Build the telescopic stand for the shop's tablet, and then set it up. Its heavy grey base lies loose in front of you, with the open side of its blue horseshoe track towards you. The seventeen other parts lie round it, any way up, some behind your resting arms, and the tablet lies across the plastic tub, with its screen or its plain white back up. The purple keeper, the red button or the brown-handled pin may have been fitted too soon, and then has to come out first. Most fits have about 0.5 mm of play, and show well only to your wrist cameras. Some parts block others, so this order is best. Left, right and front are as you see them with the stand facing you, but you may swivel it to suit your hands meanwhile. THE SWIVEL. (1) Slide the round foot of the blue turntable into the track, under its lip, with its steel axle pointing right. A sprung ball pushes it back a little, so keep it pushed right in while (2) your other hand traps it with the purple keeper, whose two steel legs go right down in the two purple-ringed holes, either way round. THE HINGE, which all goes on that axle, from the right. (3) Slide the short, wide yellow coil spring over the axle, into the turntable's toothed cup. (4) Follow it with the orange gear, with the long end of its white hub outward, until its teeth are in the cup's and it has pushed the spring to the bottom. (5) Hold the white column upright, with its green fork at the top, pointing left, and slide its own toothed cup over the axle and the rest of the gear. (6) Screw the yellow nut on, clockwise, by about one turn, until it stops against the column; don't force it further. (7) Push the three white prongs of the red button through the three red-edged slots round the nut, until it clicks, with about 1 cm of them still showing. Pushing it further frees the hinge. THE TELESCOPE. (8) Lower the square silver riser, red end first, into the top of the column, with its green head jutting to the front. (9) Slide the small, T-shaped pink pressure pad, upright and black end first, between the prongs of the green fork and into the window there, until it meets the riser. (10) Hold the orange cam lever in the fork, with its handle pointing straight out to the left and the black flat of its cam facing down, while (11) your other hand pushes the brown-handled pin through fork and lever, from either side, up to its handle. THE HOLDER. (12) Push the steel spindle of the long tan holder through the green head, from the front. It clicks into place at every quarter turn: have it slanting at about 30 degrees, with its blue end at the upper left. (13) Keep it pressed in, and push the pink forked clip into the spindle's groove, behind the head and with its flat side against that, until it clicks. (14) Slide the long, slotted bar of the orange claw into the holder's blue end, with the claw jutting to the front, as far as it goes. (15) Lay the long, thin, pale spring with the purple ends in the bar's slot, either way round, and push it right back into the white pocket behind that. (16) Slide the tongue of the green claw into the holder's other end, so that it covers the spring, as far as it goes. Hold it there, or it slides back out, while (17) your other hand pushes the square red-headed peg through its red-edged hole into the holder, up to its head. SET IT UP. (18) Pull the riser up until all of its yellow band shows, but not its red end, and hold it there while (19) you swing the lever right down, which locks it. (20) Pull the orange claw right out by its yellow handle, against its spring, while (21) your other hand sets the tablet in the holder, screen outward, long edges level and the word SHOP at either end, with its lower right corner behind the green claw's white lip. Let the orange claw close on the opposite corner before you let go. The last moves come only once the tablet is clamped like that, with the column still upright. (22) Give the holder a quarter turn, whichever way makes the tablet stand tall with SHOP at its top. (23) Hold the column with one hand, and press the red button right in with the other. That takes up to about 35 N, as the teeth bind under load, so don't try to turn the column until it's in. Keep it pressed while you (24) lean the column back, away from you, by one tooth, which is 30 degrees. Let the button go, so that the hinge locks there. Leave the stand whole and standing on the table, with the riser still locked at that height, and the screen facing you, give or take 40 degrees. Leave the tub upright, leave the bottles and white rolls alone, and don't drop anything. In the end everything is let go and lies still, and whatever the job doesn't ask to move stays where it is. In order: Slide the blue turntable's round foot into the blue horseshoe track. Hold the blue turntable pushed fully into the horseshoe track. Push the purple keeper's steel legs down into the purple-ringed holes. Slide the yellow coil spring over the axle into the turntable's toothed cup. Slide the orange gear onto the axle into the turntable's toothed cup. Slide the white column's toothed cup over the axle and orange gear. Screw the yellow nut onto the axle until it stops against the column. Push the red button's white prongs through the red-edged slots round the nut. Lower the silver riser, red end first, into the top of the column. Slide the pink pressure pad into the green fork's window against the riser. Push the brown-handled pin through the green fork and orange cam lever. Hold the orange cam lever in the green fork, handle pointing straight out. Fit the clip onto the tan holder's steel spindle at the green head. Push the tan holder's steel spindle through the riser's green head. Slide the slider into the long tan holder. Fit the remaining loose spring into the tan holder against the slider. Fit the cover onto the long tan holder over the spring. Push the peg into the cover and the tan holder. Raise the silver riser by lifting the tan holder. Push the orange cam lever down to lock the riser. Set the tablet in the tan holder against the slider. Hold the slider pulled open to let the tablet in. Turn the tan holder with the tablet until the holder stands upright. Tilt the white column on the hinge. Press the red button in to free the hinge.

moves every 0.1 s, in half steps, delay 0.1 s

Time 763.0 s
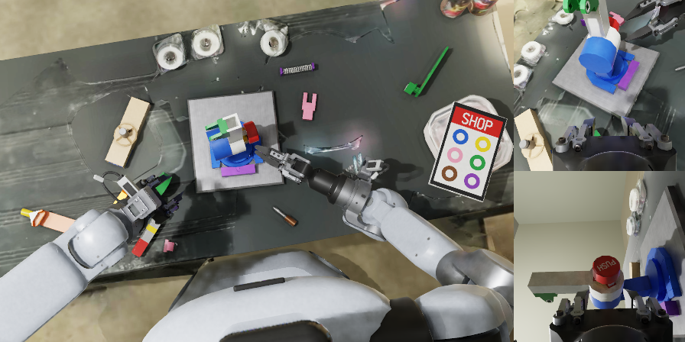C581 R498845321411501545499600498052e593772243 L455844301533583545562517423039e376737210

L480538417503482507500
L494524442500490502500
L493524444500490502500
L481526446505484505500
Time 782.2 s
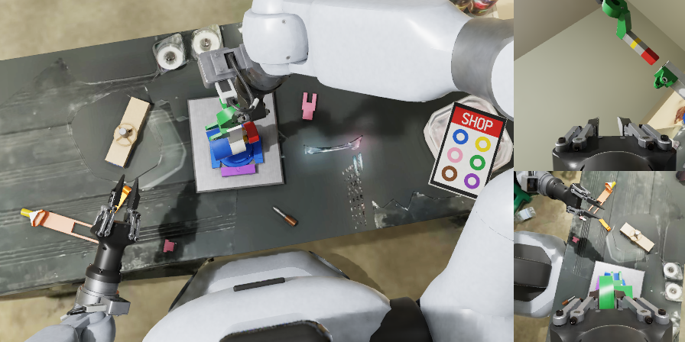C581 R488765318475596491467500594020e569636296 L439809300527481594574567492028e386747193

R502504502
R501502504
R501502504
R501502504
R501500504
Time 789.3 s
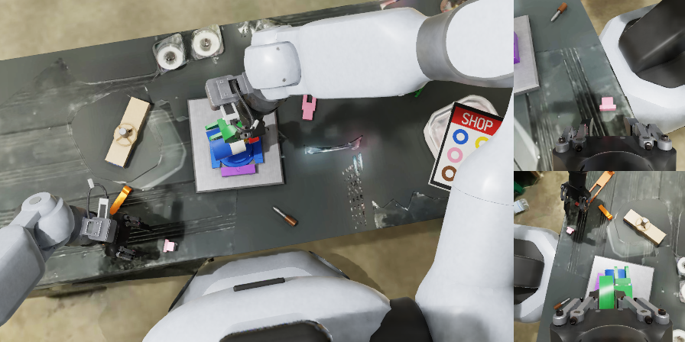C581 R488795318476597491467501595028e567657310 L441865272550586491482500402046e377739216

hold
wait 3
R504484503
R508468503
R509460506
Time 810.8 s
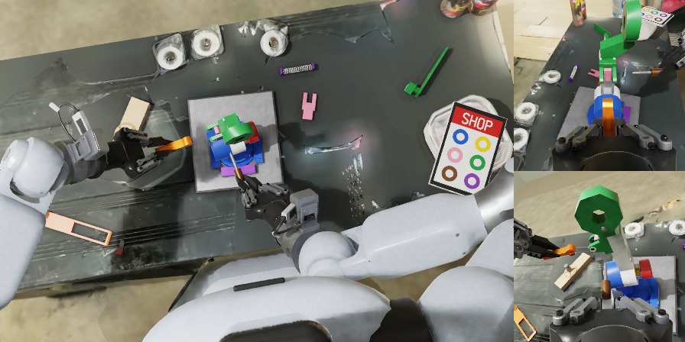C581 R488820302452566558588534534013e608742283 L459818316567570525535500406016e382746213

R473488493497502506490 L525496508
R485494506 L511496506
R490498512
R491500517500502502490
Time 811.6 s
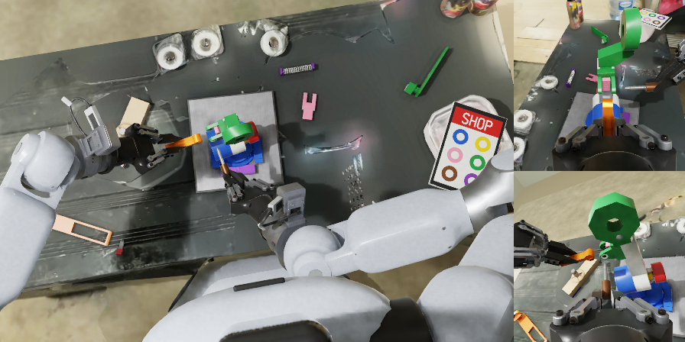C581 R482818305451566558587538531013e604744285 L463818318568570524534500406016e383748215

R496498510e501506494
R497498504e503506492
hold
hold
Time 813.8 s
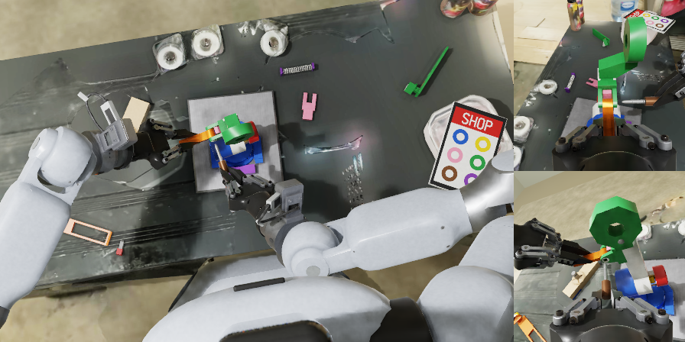C581 R482818306451565558587538531014e604745284 L470818320567570524535499406016e386751218

hold
hold
L504498503
L506498501
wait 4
R499500506496500499490
R498502512494500501490
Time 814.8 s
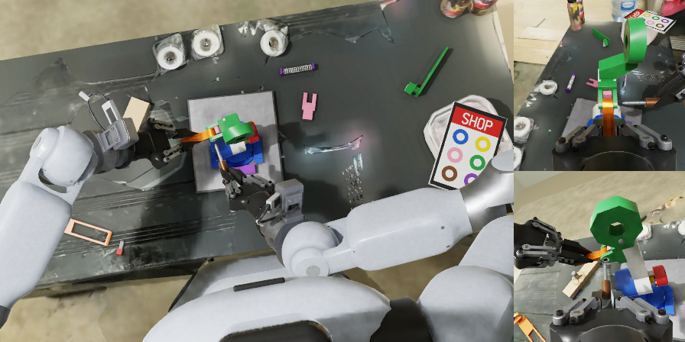C581 R482818306451566557587538531014e604745284 L470817320567570524535500406016e386751218

R497498516
R498498512
R496498510
R494498511
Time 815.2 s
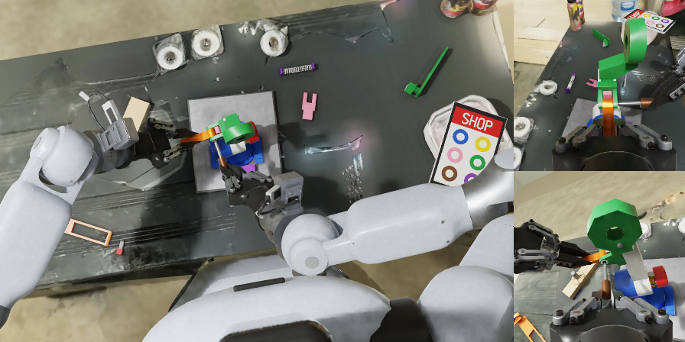C581 R481818308451567556587539530014e604744285 L470817320567570524535500406016e387751218

R494498513
R493500517
R493502517
R493502517
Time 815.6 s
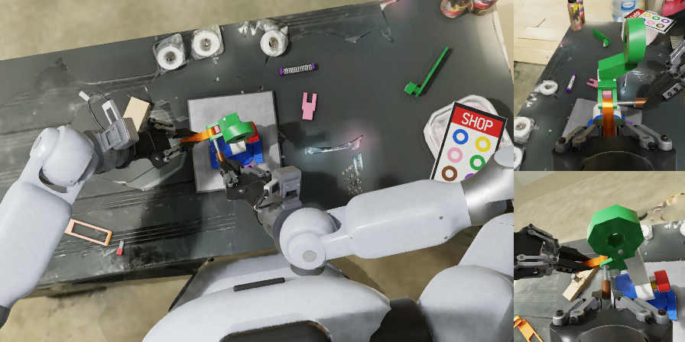C581 R480818310450566556587539530014e604743286 L470817320567570525535500406016e387751218

R493502515
R493502515
R496502510
R496502510
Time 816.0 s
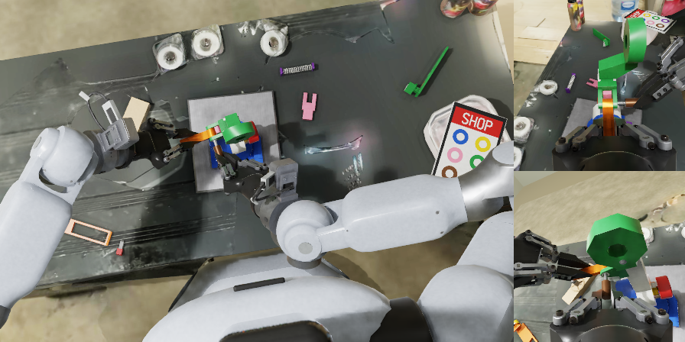C581 R479818313451566556587539530014e603743287 L470818320567570525535500406016e387751218

R496502511
R496502510
R496502510
R494502511
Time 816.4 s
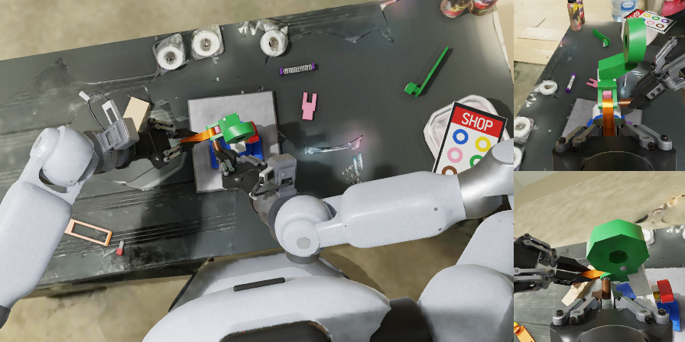C581 R478818316450566556587539530014e602743287 L470817320567570525535500406016e387751218

R496502510
R497502504
hold
hold
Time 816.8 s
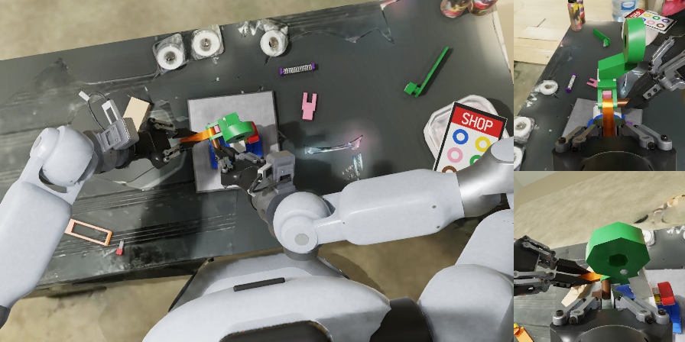C581 R478818317451566556587539530014e602743287 L470818320567570525535500406016e386751218

hold
R500502502500500500514 L500500500500500498514
R500500502500500500509 L500500500500500498512
R513482486500500500507 L481482493500500498510
R525464470 L457468489
R541462464502502498518 L435472491504494503536
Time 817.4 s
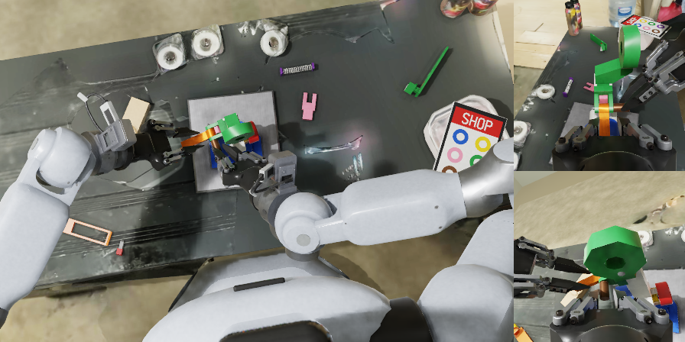C581 R481815315451566557587539530022e604742287 L468813318569568524534499406026e385749216

R550470466505506495518 L429484488504490501536
R555502487505510493513 L431520488504482499526
R554530505505510493500 L436546493507476497508
R560544518506512489500 L443562488505476495500
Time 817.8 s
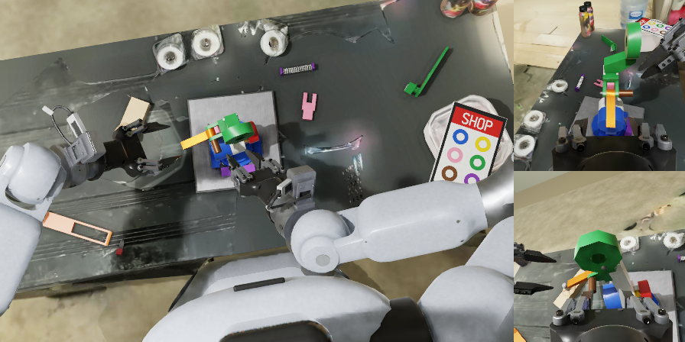C581 R489812313456565562590535527039e609740284 L459813317568565532541502409062e381744208

R539530509503508492500 L457544493500484498500
R531532509505508495500e503516482 L456542495502484498500
R540544517508512491500e499524480 L449548501507480497500
R551558521506516489500 L439570490503476496500
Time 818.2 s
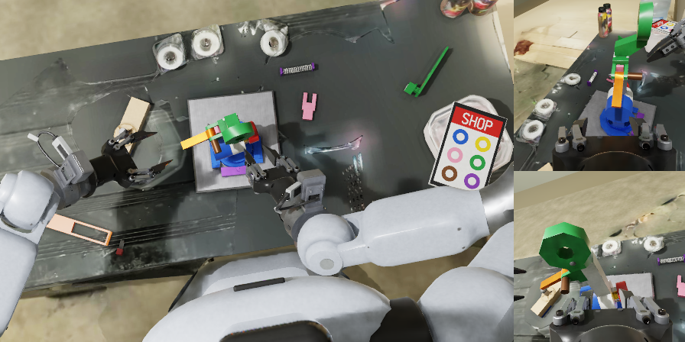C581 R500821317466565568594527521039e610742281 L451822316566560545554503416062e382744200

R528534513503510494500 L459546493502484498500
R526538513505508493500 L459546493502482498500
R530548515507510493500 L451550500507478497500
R540564515508514489500 L443568488505476495500
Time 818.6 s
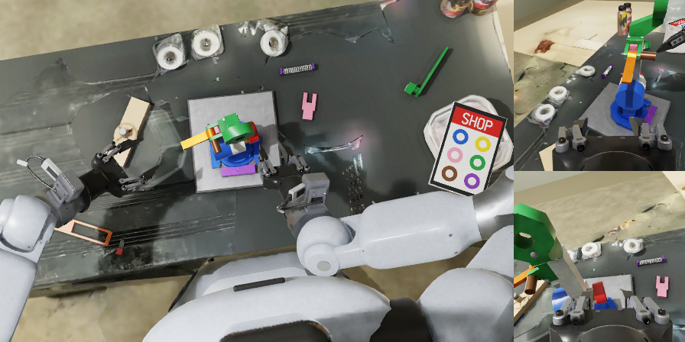C581 R505828320473563573596522516039e608745279 L445829315563556554563504422062e385746195

R527544507505510493500e492528476 L459548491502484498500
R522544504503508494500e491532470 L457548493500484498500
R530554513505512493500 L451550500505480497500
R536566516508514489500 L441570490505474497500
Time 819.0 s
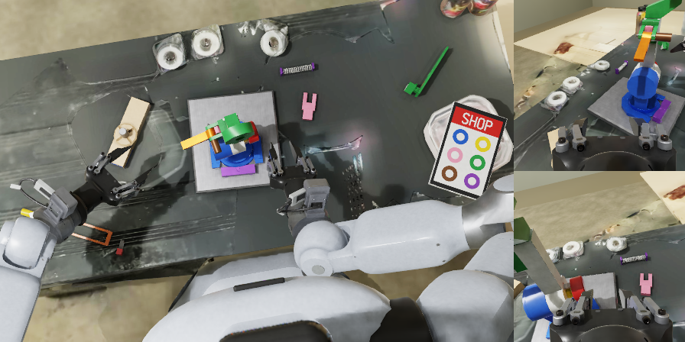C581 R511838323483561577598516509039e606751275 L438837314558551563572504431062e389749191

R521542510505508493500 L459548491502482498500
R521542508505508493500e483534467 L459548491500484498500
R526554513508512491500e477544456 L450550497505480497500
R535570510508516491500 L442568492505476495500
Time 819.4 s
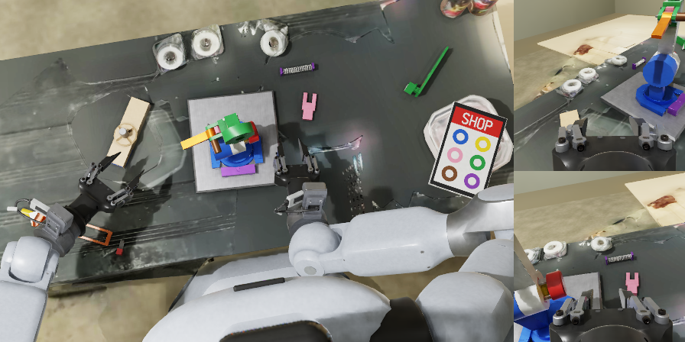C581 R517849326493557582600509502039e600758270 L431847314550546573582503442062e395755188

R523544510505510495500 L457550491502484498500
R522544512505510493500 L459548493500484498500
R525552519508512491500e464538461 L456548499505480497500
R528560517508512491500e462542451 L454558494503480496500
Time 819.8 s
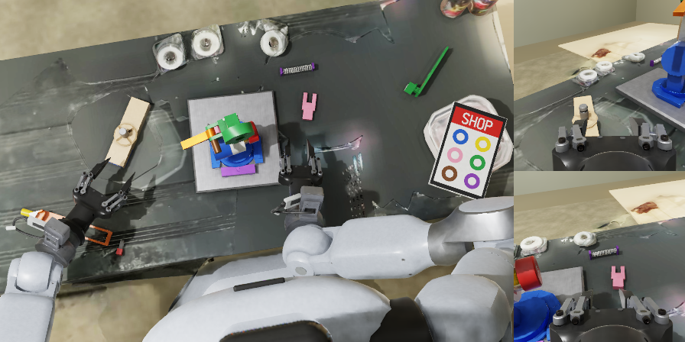C581 R521859329502553585600505494039e594765265 L424856313543540581588502453062e401760189

R525542506503510492500 L465542494500488500500
R516528515503506494500 L467530501500490500500
R508524522502504498500 L471528503502490500500
R510524524502504498500e480518476 L476532500500490500500
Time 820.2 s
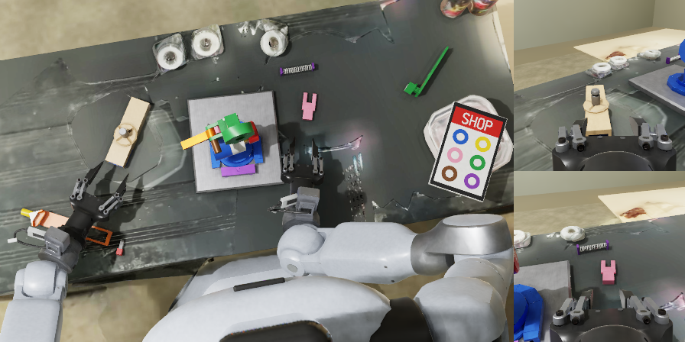C581 R525867332509551586599501489039e589770260 L420862313537538585591500460062e406764191

R508518522502504498500e483518471 L476528498500492500500
R507516509 L478520500
R504508503 L483518503
L488516508500496502500e521514510
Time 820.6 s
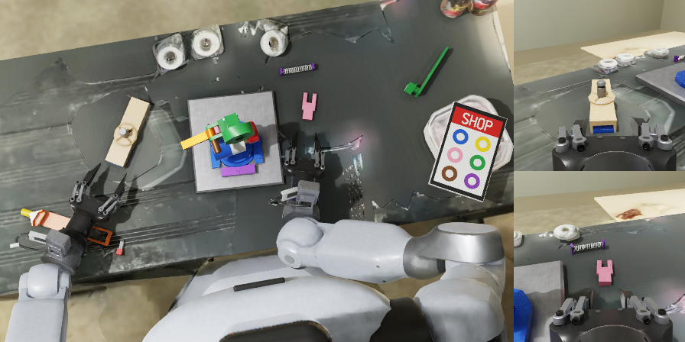C581 R527869336511550586599500488039e587772256 L418866314535537586593500462062e409767194

R496500497e495508481 L494514509e523516508
R496500497e496510475 L492514509
R497500495 L488514510500496502500
R496500499 L489512506
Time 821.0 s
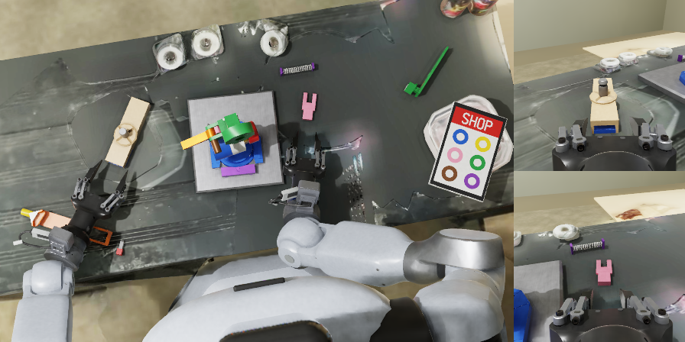C581 R527870335511550586599500488039e587773254 L418867316534536587593500464062e412769196

R494498499 L492510501
R496498499 L490506498
R496498499 L490506496
R496498499e495504493 L490506496
R496498499 L490506496
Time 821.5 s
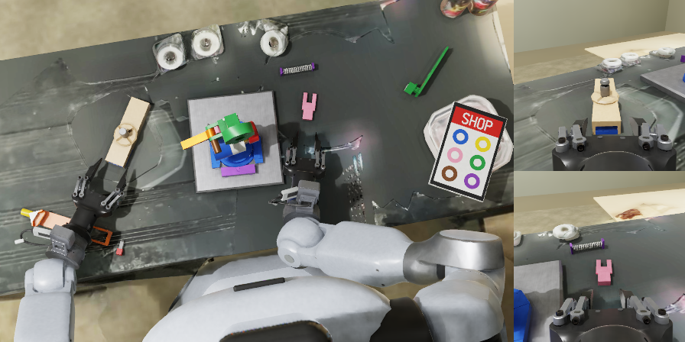C581 R527869336511550586599500488039e587773254 L419868317533536587593500464062e412770197

R494500497 L490506496
R492500497 L490506496
R494498497 L492504497
R496498499 L494502499
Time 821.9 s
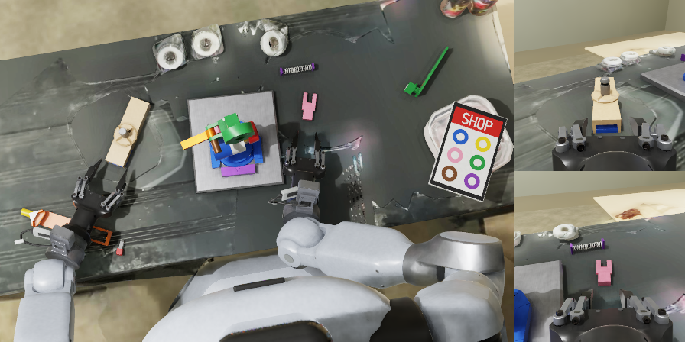C581 R527870335511550586599500487039e586773253 L418868316533536587593500464062e412770197

hold
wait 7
R501506518 L507504517
R504512533500502498500 L513508533
R510510538 L520506538
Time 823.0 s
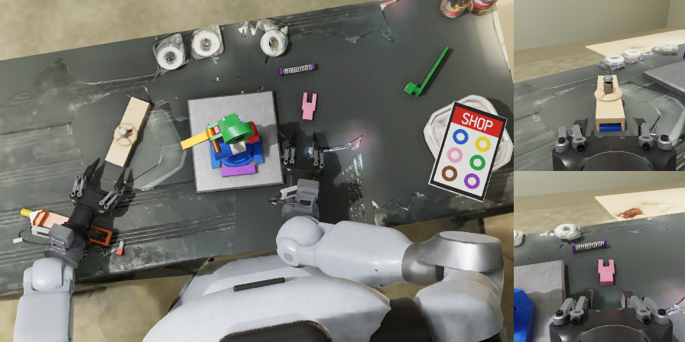C581 R527871338511550586599500487039e585774254 L418869319532537587594501465062e413770199

R507510530 L517508529
R506512523e490506490 L513508520
R505510519e488508486 L511508516
R507508509 L510506512
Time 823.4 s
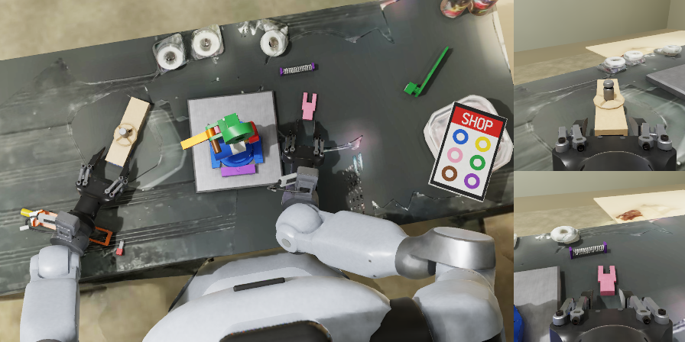C581 R527872343511550586599500487039e583774255 L420870324532537587594501465062e414772203

R507508509 L509504510
R502510511 L508506512
R504510513 L510506514
R504508515 L512506514
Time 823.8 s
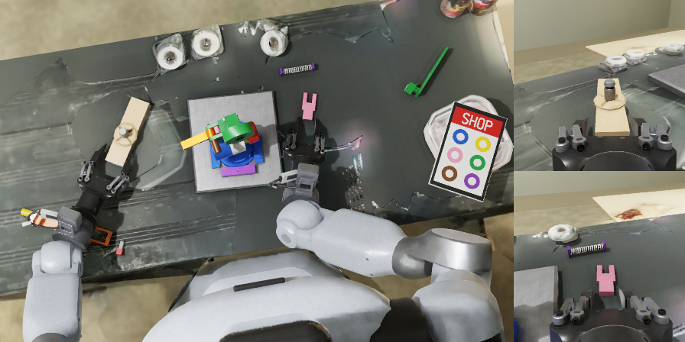C581 R527874345511550586599500487039e581775254 L420872327532537587594501465062e416773206

R504504511 L510504510e517508509
R503502507500500500460e497504491 L510502504500502498460e514506502
R502502502500500500460e498504489 L502498502500498498460
R503502496500502500472 L500500500500500500460
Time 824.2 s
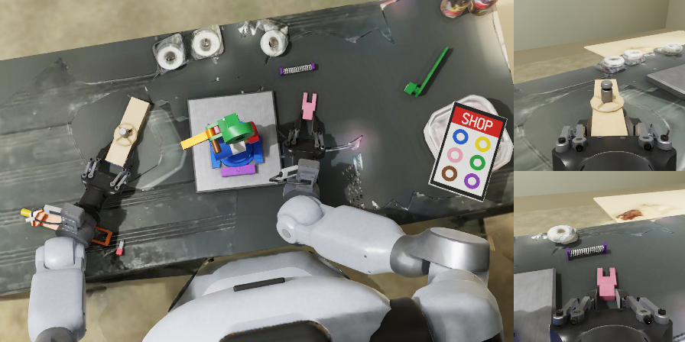C581 R528874347511550586599500487021e580775254 L422872328533537587594500465044e418774208

R501504496500502500479 L502498500500500500460
R501504496500500500479 L502498500500500500460
R503504496498500500479 L502498500500500500460
R503504496
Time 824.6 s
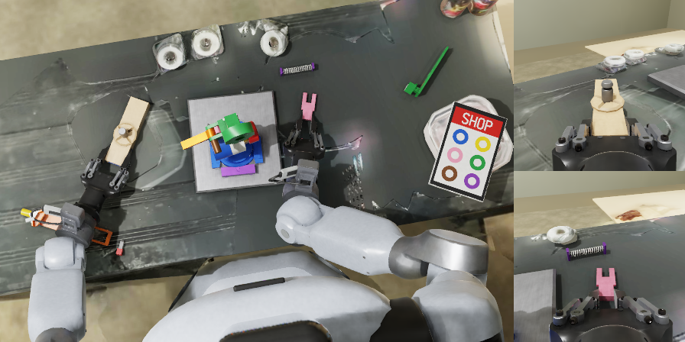C581 R527874347511549586599500487021e580776253 L422872328533537587594500465044e417774208

R503504496
R503504496
R505504497
R503502496
R502502498
R504502499
R504502499
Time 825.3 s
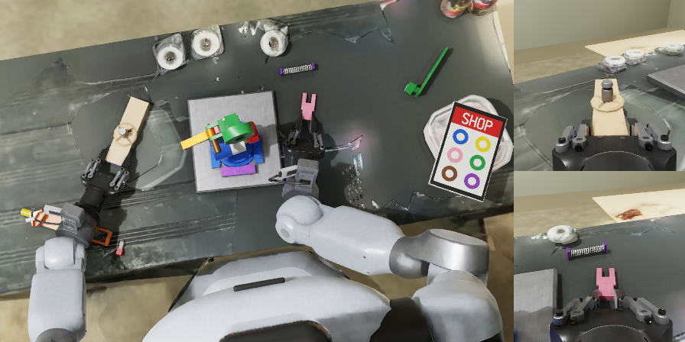C581 R527874347511550586599500487021e581775253 L422872328533537587594500465044e417773206

R504502499
R502502498
R502502498
R502502498
R502502498
R502474498503496496490 L507470493494502497490
R501446496505492493490 L513442486489502494490
R492442499510484490490 L523428473486504489490
R482454497512480488490 L534432467482506487490
R489468496512482488490 L534444467484506489490
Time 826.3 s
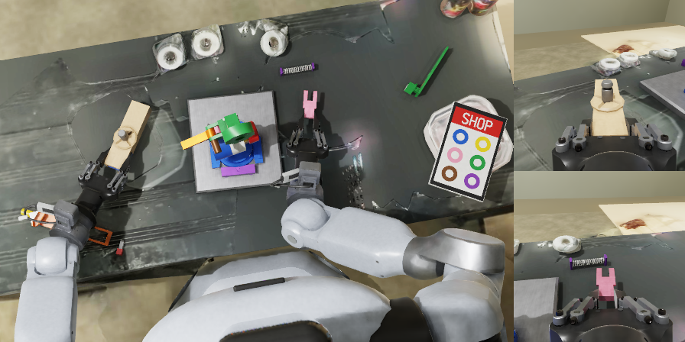C581 R528866346508546589600494494021e587773254 L424864323536545582593491464044e412769195

R492468499513482486490 L534446465484504489490
R492466499513480484490 L537446460480504486490
R492466499511482486490 L535448461480504486490
R490466498513482486490 L535446463480506486490
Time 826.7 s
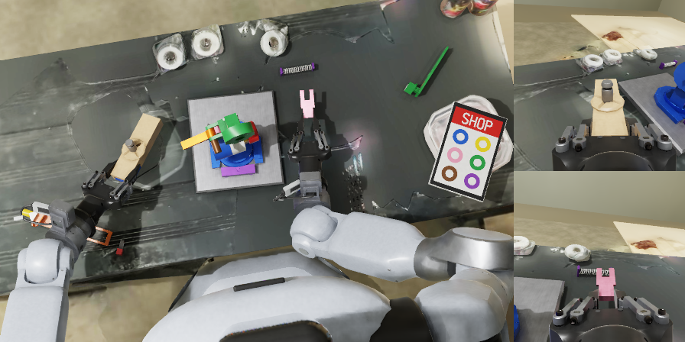C581 R527860345501538593598483506021e591771254 L430854314542553573591477464044e406762185

R488462500513480486490e523488498 L538446458480506486490
R492468499511480486490e525488498 L535448459482504489490
R494468497513482486490 L537452460480504488490
R490466496513480486490 L538450458478506486490
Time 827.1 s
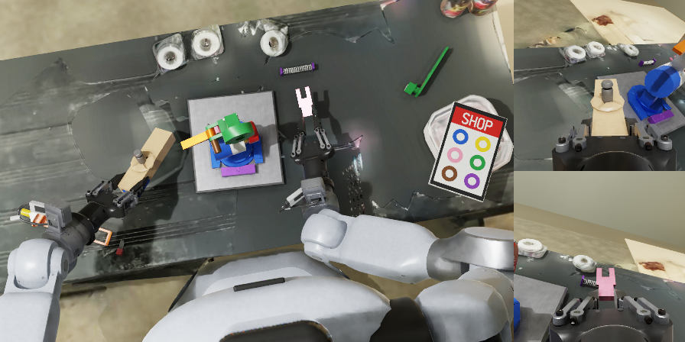C581 R526853344491530595593469518021e596768255 L438844304550561561586462467044e400755179

R490466496513480486490 L533450461480506488490
R492464499513482486490 L535450463480504488490
R490466496513482486490 L539450462478504486490
R488466498513482486490 L538452466480504488490e463464504
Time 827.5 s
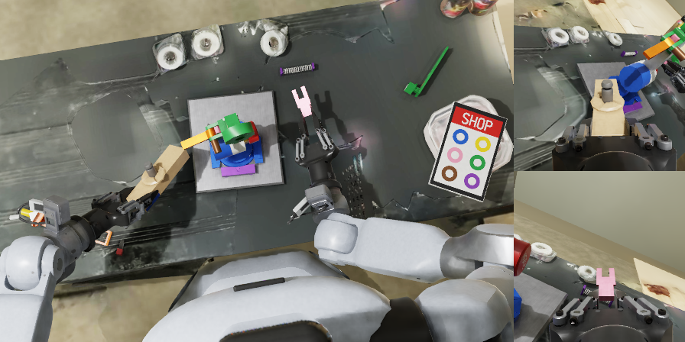C581 R525848343483524595587459526021e601765256 L445836297557565551582450471044e396750177

R490466498513480486490 L538452468480504488490e456460511
R490464496513480486490 L545452463478506488490
R492466497511482486490 L546452467480506488490
R489466496511480486490 L547450476480506486490e424430554
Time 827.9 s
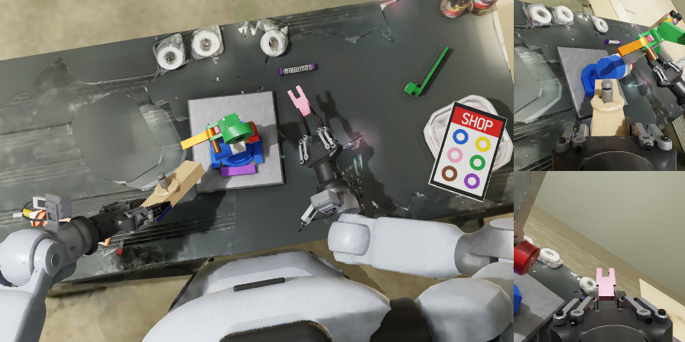C581 R524841342471519594577446534022e606760258 L454825289565566538576438480044e387741180

R489464496513478486490 L549452476478506488490e419422571
R492466497513482486490 L549456476477506490490
R490466496513482486490 L554454483480508488490
R487464496513480486490 L556452491478506486490
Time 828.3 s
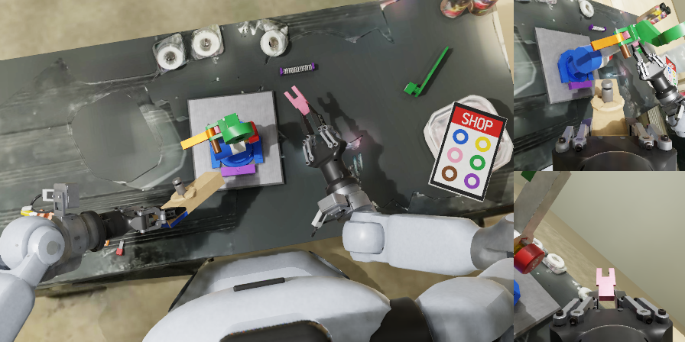C581 R523836341462515591567436538022e610756260 L462817285571566526570430487044e376730191

R492466497513480486490 L552456495480506488490e463452587
R490466496513480486490 L553460501479508490490e471458597
R491466494511480484490 L555460511478506488490
R490466496511482486490e524472502 L552462517478506488490
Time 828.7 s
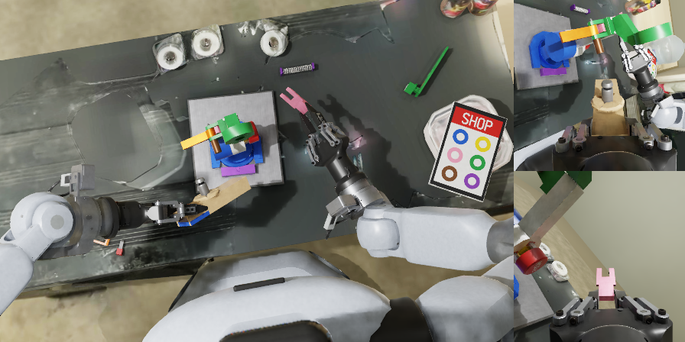C581 R521830340451513586553426541022e615750263 L473807285578562513562422497044e370721208

R490464496513482486490e522472500 L548466518477506490490
R490464496513480486490 L549464521477506490490
R492466497512482488490 L547468522479506490490
R491460494515478484490 L546466528481506491490
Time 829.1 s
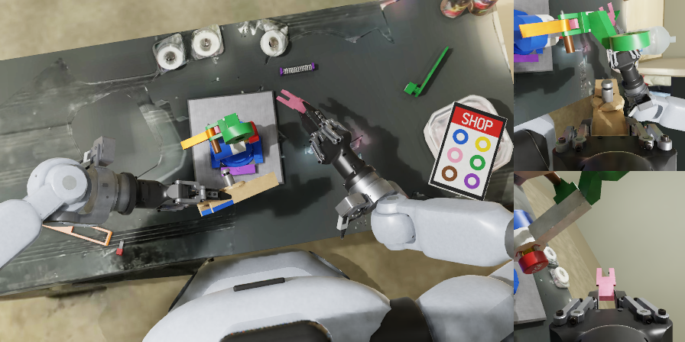C581 R520823339440511579538417540022e621742264 L486798289584554499554416511044e370713232

R488456490516472478490 L549462535479504490490
R490450496518472477490 L522476546487502496490
R489448494518472479490 L493494556494502499490
R487450492518472479490 L481506537e526440563
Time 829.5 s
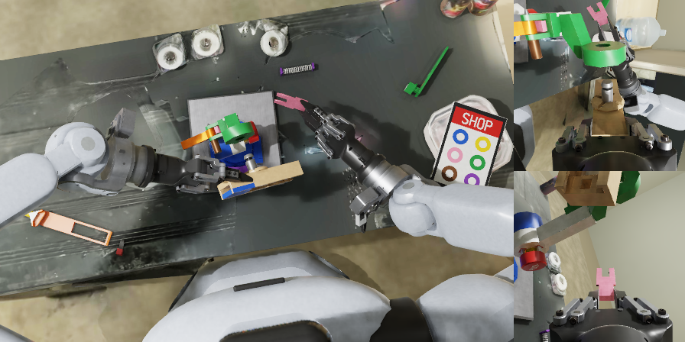C581 R519816337429514569518409536022e625734265 L493792295587548492549415518044e373705249

R489450492518472479490 L487508516
R487450492518472479490 L494506501
R489448492518472479490
R487448492518472479490 L499498506e510472522
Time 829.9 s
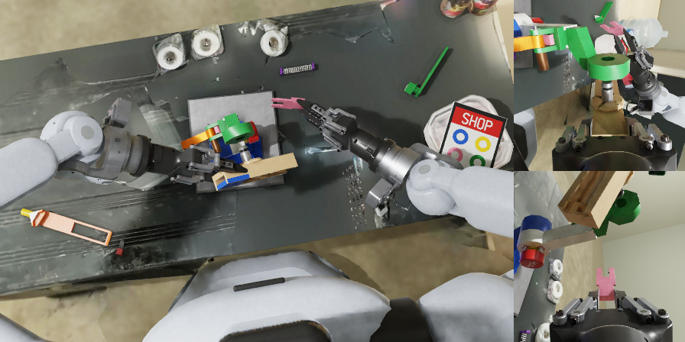C581 R517808335419519556496404526022e630724266 L491793298587549492550415518044e376698257

R487448492518472479490 L499498506e514466527
R487450492518472479490 L498502502
R487450494518472479490 L498502502
R487446494518472479490
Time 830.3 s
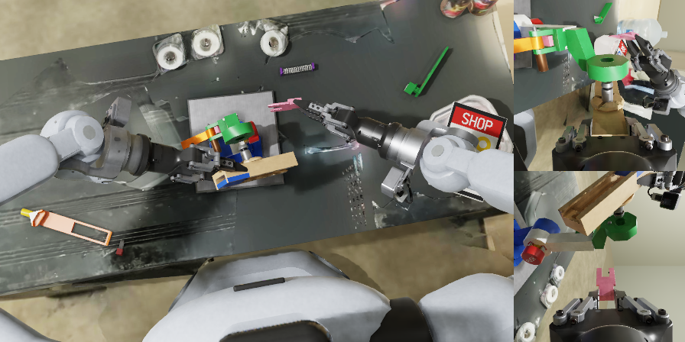C581 R515798333413528540473404510022e634714264 L491793298587549492550415518044e378693260

R487446494518472479490 Le513474520
R487448496520474479490 Le518468525
R487448494519474481490 L496502501
R485450493515478484490 L496502501
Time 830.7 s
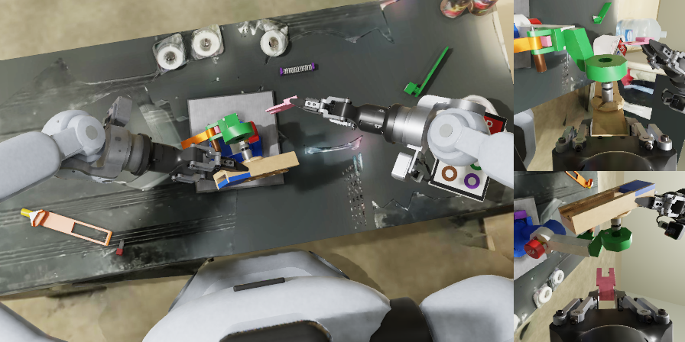C581 R514791331412537528460409494022e635708263 L491793298587549492550415518044e380691263

R485456495510486490490
R485466493507490493490 Le515476519
R485486491505492497490 Le520472524
R483496493 L498504500
